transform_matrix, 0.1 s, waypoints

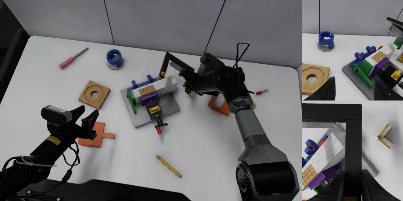R 472 -117 153, 28 36 -89, -20 -88 -42, 18. L 301 179 215, 86 -28 -42, -21 -96 21, 44. Camera 101 -46 870, 38 6 -92, 16 -99 0
right matrix: 0.938 -0.203 0.280 0.472 -0.299 -0.882 0.363 -0.117 0.173 -0.424 -0.889 0.153; gripper: 0.018
left matrix: 0.462 -0.211 0.861 0.301 0.090 -0.955 -0.282 0.179 0.882 0.208 -0.423 0.215; gripper: 0.044

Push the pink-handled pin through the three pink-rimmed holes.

right matrix: 0.938 -0.059 0.341 0.478 -0.182 -0.922 0.342 -0.103 0.294 -0.383 -0.876 0.158; gripper: 0.000
left matrix: 0.465 -0.210 0.860 0.301 0.089 -0.956 -0.281 0.179 0.881 0.207 -0.425 0.215; gripper: 0.043
